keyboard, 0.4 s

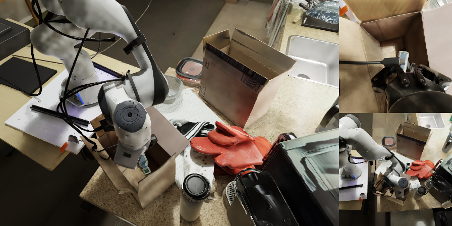R -110 695 396, -8 95 29, 88 -7 47, 31. Camera 845, 0 77 64, 100 0 0

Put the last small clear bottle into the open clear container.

> d18 r84 w21 k2 q3 j2 x31
